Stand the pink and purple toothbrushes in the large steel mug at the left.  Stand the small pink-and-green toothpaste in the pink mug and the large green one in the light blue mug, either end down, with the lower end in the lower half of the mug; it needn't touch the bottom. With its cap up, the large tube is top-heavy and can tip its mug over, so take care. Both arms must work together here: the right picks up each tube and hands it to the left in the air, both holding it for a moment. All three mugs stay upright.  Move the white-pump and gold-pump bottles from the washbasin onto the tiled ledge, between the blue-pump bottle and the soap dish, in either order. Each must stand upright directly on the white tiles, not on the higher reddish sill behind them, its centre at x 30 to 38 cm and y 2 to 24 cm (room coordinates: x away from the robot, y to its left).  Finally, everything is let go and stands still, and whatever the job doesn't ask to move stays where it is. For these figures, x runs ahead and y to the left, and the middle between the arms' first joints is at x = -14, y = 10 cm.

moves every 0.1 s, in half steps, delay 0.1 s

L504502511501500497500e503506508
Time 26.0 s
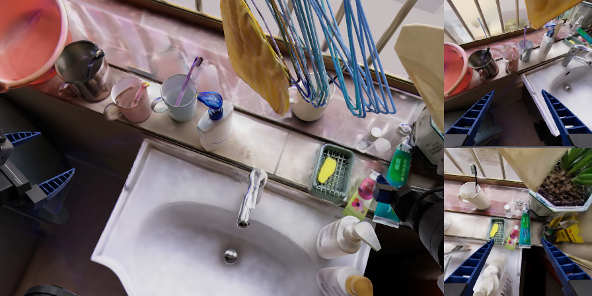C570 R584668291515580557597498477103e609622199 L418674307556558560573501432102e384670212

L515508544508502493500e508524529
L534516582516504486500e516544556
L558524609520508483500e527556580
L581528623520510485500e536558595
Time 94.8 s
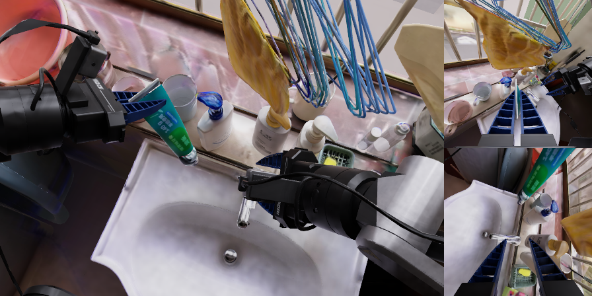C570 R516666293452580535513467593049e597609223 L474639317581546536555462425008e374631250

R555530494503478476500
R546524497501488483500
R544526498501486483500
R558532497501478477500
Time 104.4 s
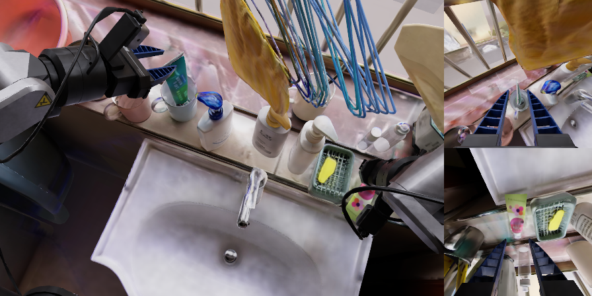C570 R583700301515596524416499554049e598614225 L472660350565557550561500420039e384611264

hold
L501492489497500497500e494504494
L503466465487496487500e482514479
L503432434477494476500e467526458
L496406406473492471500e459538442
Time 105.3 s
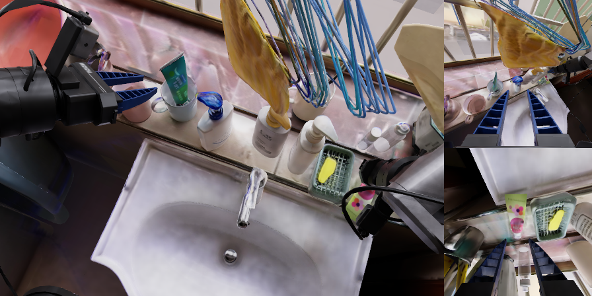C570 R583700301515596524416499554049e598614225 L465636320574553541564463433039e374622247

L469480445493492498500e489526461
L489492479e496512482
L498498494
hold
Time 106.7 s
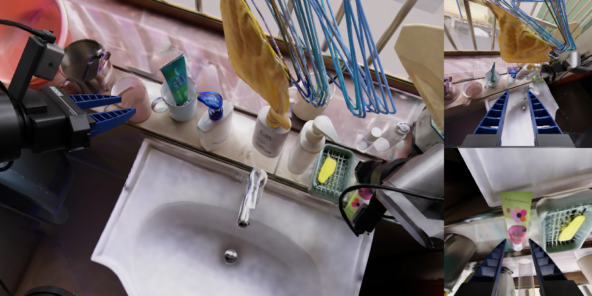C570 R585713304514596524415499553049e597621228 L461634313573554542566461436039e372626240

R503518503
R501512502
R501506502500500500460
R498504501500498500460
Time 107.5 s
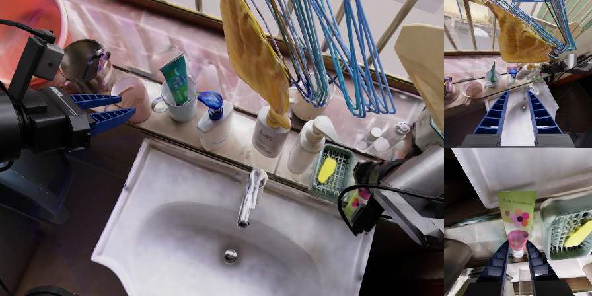C570 R586715305514596524415499553033e597622228 L461634313573554542566461436039e372626240

R499490498
R498478494
R494450489
R491426486
R494446496
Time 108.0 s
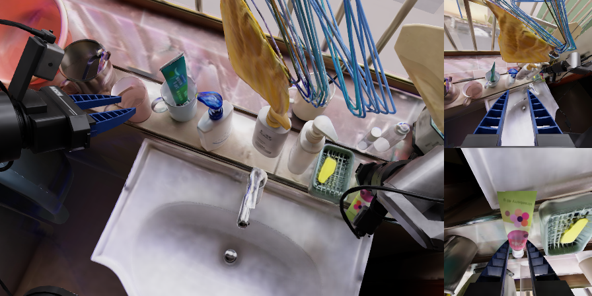C570 R585708302514596523415500553033e597619227 L461634313573554542566461436039e372626240

R497478503
R498496501
R498496501
R498496501
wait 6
R484490482499504504490
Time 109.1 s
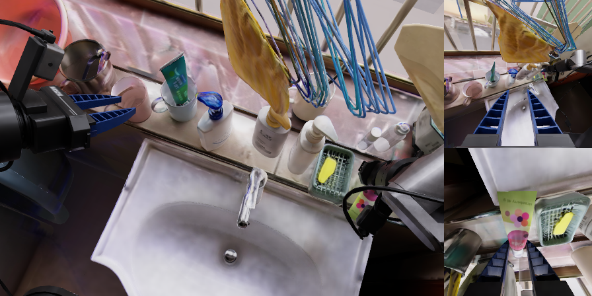C570 R585705302514596524415499553033e598616225 L461634313573554542566461436039e372626240

R465480463498508507490
R450470464500514513490
R442468471500520519490
R454474482499516515490
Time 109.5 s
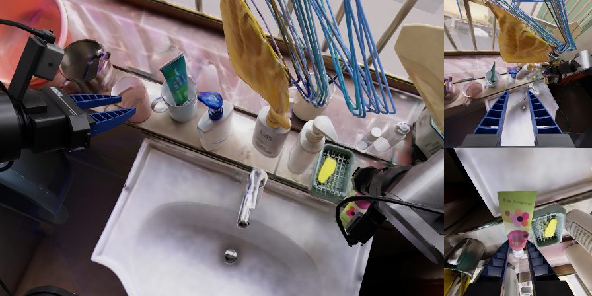C570 R575700295507597521422492562033e599614223 L461634313573554542566461436039e372626240

R452476489499518517490
R441474488499526523490
R436470492500528525490
R437470496498528526490
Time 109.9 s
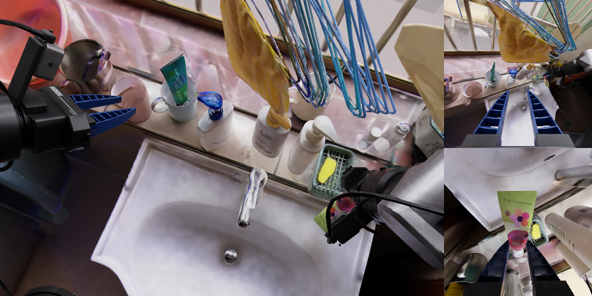C570 R564695292496598520436482575033e599612222 L461634313573554542566461436039e372626240

R435470501498528526490
R434472503498528526490
R430472504498526526490
R430474506498526526490
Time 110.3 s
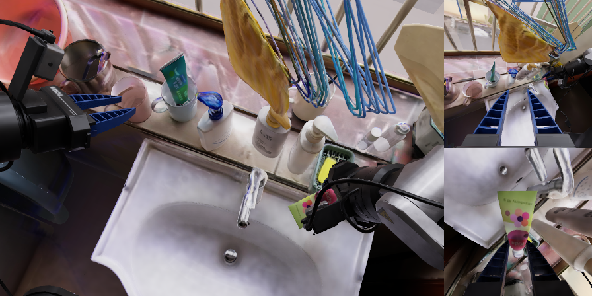C570 R550689292481596520458474587033e598611223 L461634313573554542566461436039e372626240

R429474509498526526490
R429474509498526526490
R456482506499516515490
R456484508499514515490
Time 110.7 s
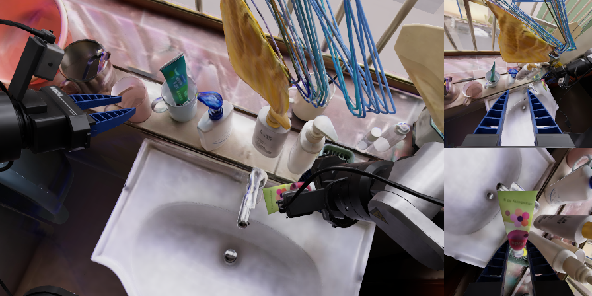C570 R538685293470593523478470593032e597611224 L461634313573554542566461436039e372626240

R441480511499522522490
R453484510499516515490
R453484510499514515490
R440478516497522522490
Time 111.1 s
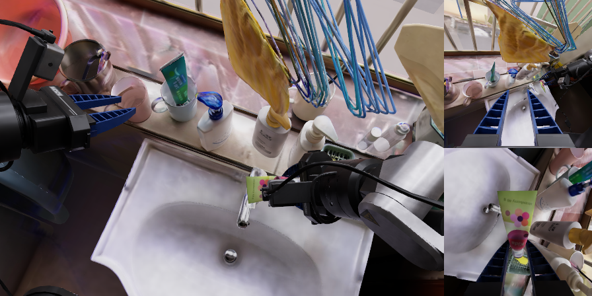C570 R528681295462589526496470595032e595610226 L461634313573554542566461436039e372626240

R453482511499516515490
R453484511499514515490
R441480518499522522490e491512516
R452484514499516517490e492512515
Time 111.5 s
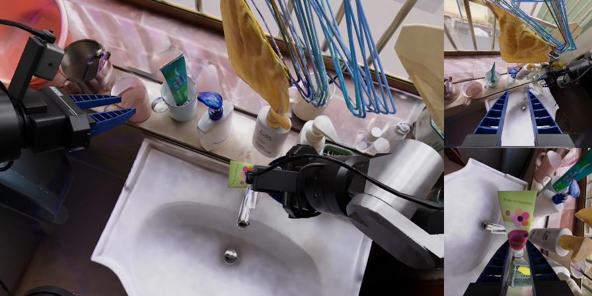C570 R517677298455584531514473595032e594610229 L461634313573554542566461436039e372626240

R451484512497514518490
R441480520496522520490
R451484516499516515490
R453484516499514515490
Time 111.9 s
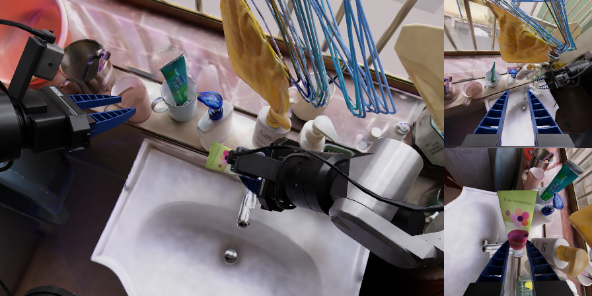C570 R507673301449578535529477593032e591611232 L461634313573554542566461436039e372626240

R444482523497520522490
R451484518499514517490
R455486517499516515490
R444482523498522520490
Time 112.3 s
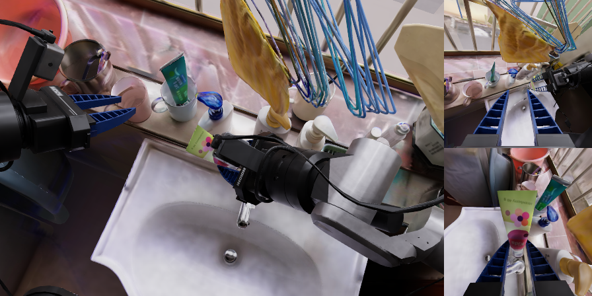C570 R498670305444572542545484588032e588611235 L461634313573554542566461436039e372626240

R450486515499514515490
R453486516499514515490e479506520
R453484522497518518490e478508522
R449484517497514518490
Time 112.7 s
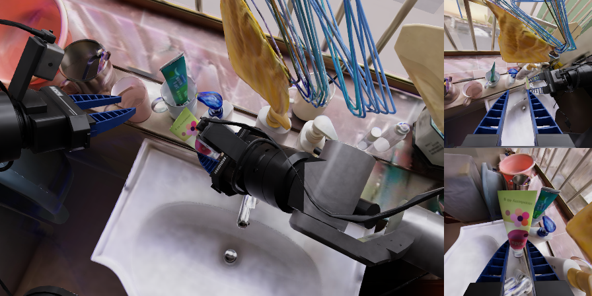C570 R487666309441565548558492581032e584611239 L461634313573554542566461436039e372626240

R472492510499508509490
R478492510500506506490
R479492511501508508490
R476492510501508508490
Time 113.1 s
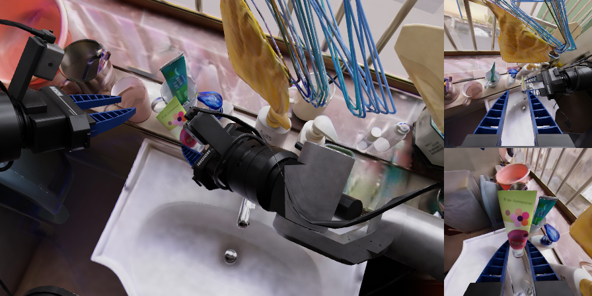C570 R482664312440561552563496577032e581611241 L461634313573554542566461436039e372626240

R479496507498506507490
R482496504499504504490
R487496506499504504490
R489496506
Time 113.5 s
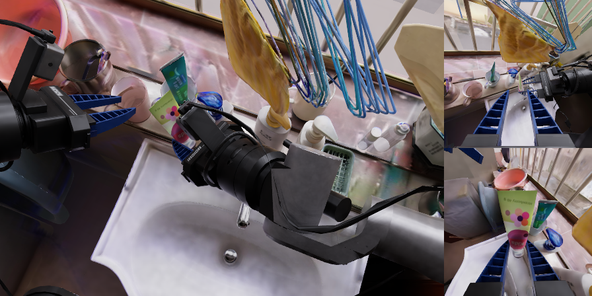C570 R479663313440560554567500575032e578611243 L461634313573554542566461436039e372626240

R489496506501502504490
R489494506501504504490
R489496504499504504490
R492498503
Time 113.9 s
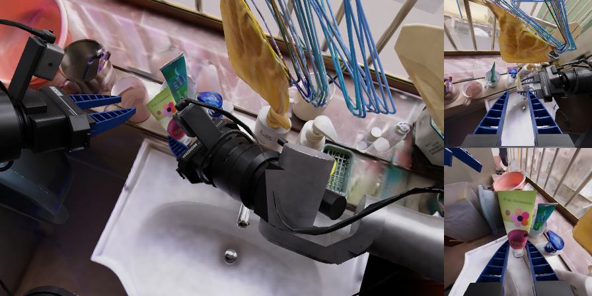C570 R477662314440558555569502573032e577612244 L461634313573554542566461436039e372626240

R496500501
hold
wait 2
L516512516498496501500e504486513
L551540544494490502500e513460540
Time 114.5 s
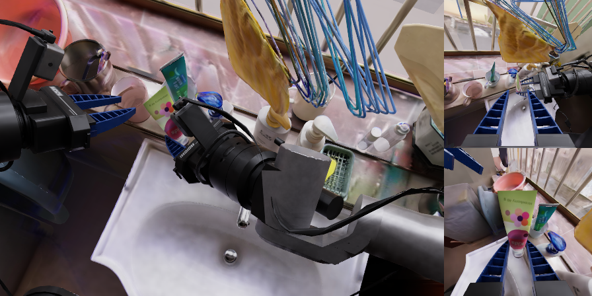C570 R476662314440558555569502573032e577612244 L462634314572554544567460438039e373624243

L580568551491490505500e523444562
L573566530491496505500e525454555
L536536507e513480525
L508512499
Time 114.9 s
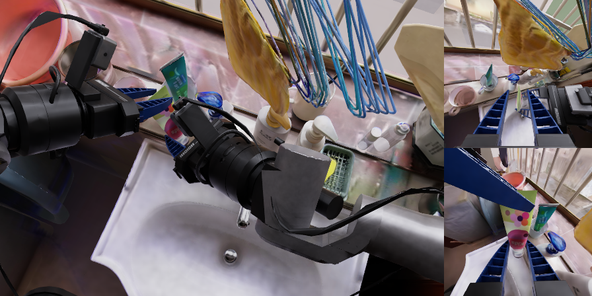C570 R476662314440558555569502573032e577612244 L474644321569557544571459443039e376617250

hold
hold
hold
L502502499502500499461
L502502499502502499461
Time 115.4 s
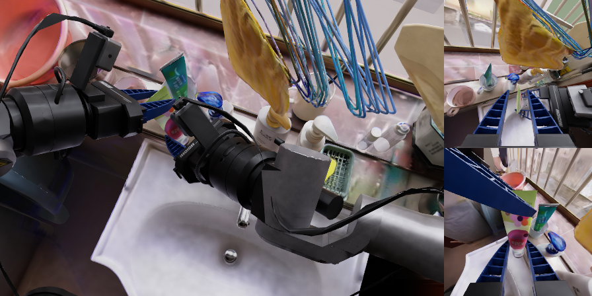C570 R476662314440558555569502573032e577612244 L474644321569557545571459443025e376617251

L500502500500502500474
L500500500499500498493
L501500502500500500494
L500500500500500500494
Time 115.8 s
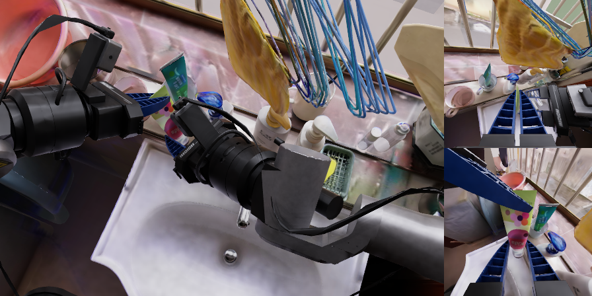C570 R476662314440558555569502573032e577612244 L475644321570557544570458442006e376617250

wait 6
R500500500500500500522
R500500500500500500522
R500500500500500500519
hold
hold
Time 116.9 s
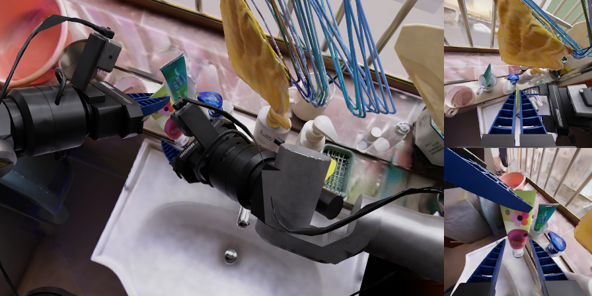C570 R476662314440558555569502573053e578611243 L474645321570557544570458442006e376617250

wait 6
R518484484
R536470469
R551462464
R554466461
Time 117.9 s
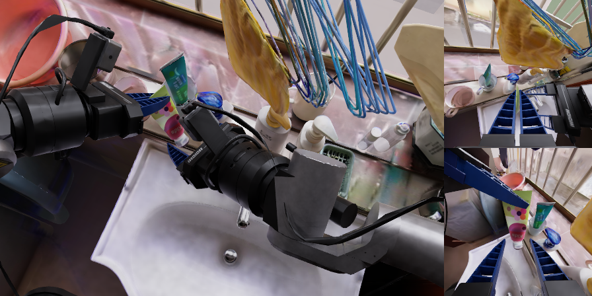C570 R482658309440558555569502573053e583609239 L475644321570557544570458442006e376617250

R557468462
R538480475
R543488477
R554492467
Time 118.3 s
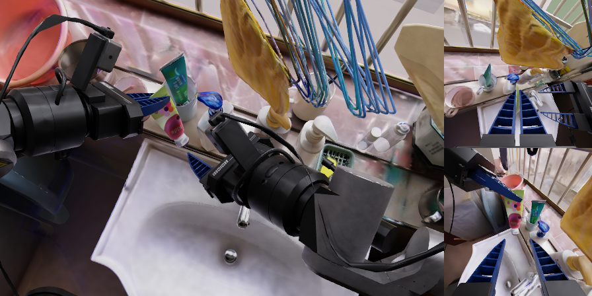C570 R491654303440558555568502573053e591606229 L475644321570557544570458442006e376617250

R567488467
R545492477
R547496478
R556498471
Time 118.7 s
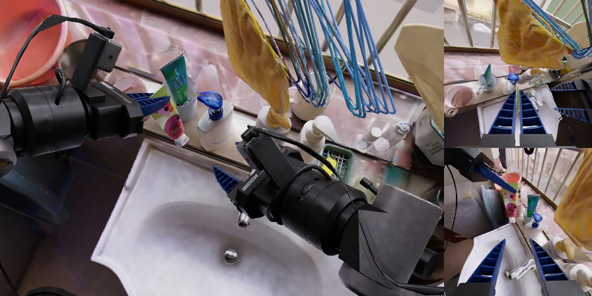C570 R502652297440558555568502573053e598606219 L475644321570557544570458442006e376617250

R570498470
R548500480502500499500
R548500480e523514450
R558498470
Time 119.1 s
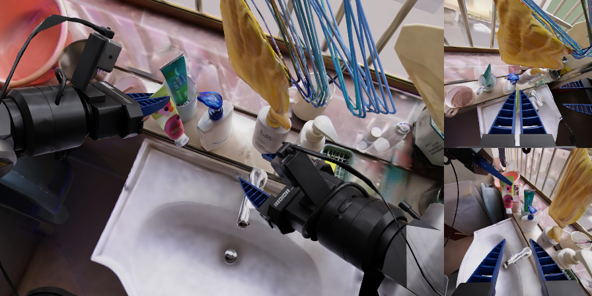C570 R513651292440558555568500574053e604607207 L475644321570557544570458442006e376617250

R572500470
R552502480
R551502481
R558502472
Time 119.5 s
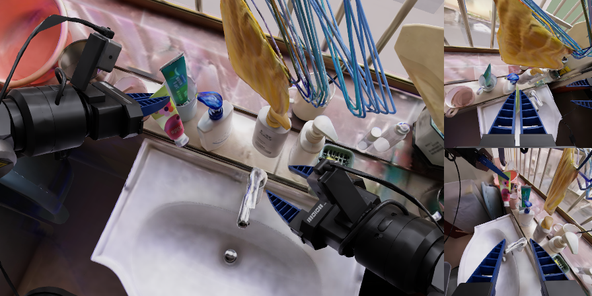C570 R524651287439557555567501574053e607608195 L475644321570557544570458442006e376617250

R568502471
R552502480
R544502485
R539500483
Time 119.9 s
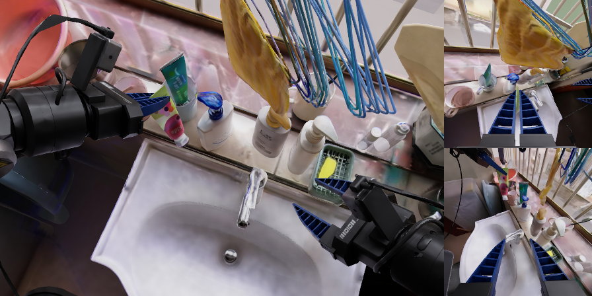C570 R534651282439557555568501574053e607607184 L475644321570557544570458442006e376617250

R539502485
R532502487
R524502490
R518500492
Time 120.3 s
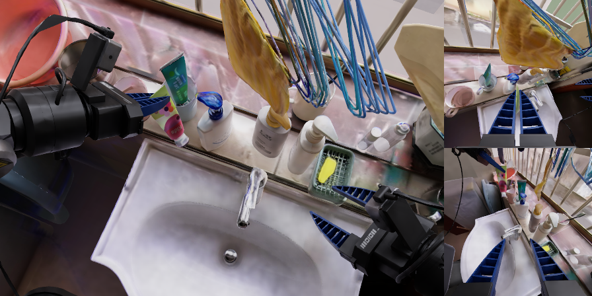C570 R540651279440557555568501573053e606606179 L475644321570557544570458442006e376617250

R517500494
R515500495
R513502496
R511502494
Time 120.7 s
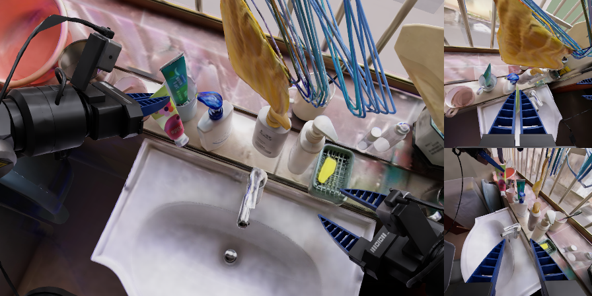C570 R543651278440557556568500573053e606605176 L475644321570557544570458442006e376617250

R511502494
R511502494
R508502497
R504504499
